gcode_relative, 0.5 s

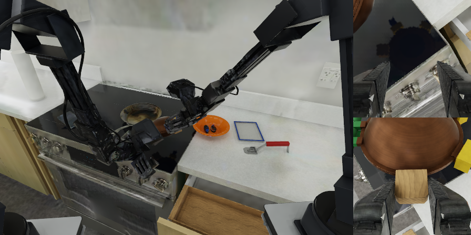R 413 -26 156, 55 37 -75, 54 -84 -2, 34. L 330 57 109, 61 -47 -64, -78 -48 -39, 53. Camera -186 16 596, 84 -6 -54, -8 -100 0

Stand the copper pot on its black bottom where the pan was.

T1 G91 G1 X30.5 Y17.5 Z-44.1 A4.3 B-7.9 C8.0 S0.0
T2 G91 G1 X-2.5 Y-4.2 Z-33.6 A1.7 B8.7 C9.6 S54.3
